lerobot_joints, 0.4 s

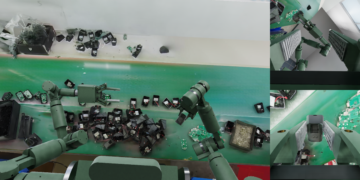R joints 146 -96 60 85 33 -134 -99, 425 -292 112, -1 2 -100, -58 -82 -1, 33. L joints -123 -113 61 -81 -59 112 -56, 476 88 229, 1 -100 -1, 70 0 71, 57. Camera 2 -18 1183, 47 1 -88, 6 -100 1
{"right_j1.pos": 146.4, "right_j2.pos": -95.6, "right_j3.pos": 59.8, "right_j4.pos": 84.6, "right_j5.pos": 32.5, "right_j6.pos": -133.7, "right_j7.pos": -99.2, "right_grip.pos": 39, "left_j1.pos": -123.1, "left_j2.pos": -113.5, "left_j3.pos": 60.8, "left_j4.pos": -80.5, "left_j5.pos": -59.1, "left_j6.pos": 111.7, "left_j7.pos": -55.9, "left_grip.pos": 67}

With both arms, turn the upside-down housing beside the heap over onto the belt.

{"right_j1.pos": 146.9, "right_j2.pos": -95.9, "right_j3.pos": 62.4, "right_j4.pos": 84.0, "right_j5.pos": 34.0, "right_j6.pos": -133.0, "right_j7.pos": -99.1, "right_grip.pos": 0, "left_j1.pos": -122.8, "left_j2.pos": -113.8, "left_j3.pos": 60.6, "left_j4.pos": -80.2, "left_j5.pos": -59.5, "left_j6.pos": 111.6, "left_j7.pos": -55.4, "left_grip.pos": 68}
